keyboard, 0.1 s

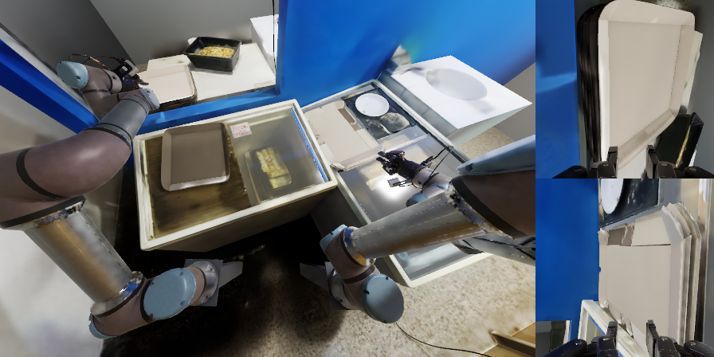R 561 628 447, -40 39 83, 23 92 -32, 30. L -625 463 770, 8 61 78, -26 -75 61, 30. Camera 749, -1 89 46, 100 1 0

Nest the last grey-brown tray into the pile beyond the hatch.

-
